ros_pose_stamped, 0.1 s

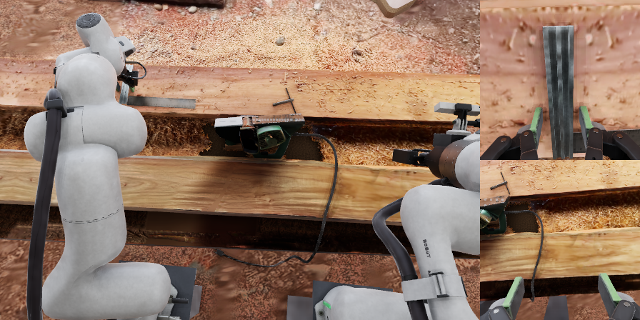R 356 -352 385, 45 2 -89, 4 -100 0, 85. L 681 510 16, 0 0 -100, 6 -100 0, 45. Camera 30 35 1112, 35 2 -94, 10 -100 1
right_pose: {position: {x: 0.3562, y: -0.3519, z: 0.3848}, orientation: {x: -0.973, y: -0.018, z: -0.232, w: 0.004}}
right_gripper: {position: 0.0853}
left_pose: {position: {x: 0.6811, y: 0.5102, z: 0.0158}, orientation: {x: -1.000, y: -0.031, z: 0.002, w: 0.002}}
left_gripper: {position: 0.0449}

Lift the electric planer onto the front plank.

right_pose: {position: {x: 0.3907, y: -0.3324, z: 0.3541}, orientation: {x: -0.971, y: -0.098, z: -0.206, w: 0.076}}
left_pose: {position: {x: 0.6774, y: 0.5047, z: 0.0549}, orientation: {x: -1.000, y: -0.021, z: 0.002, w: -0.007}}
left_gripper: {position: 0.0850}
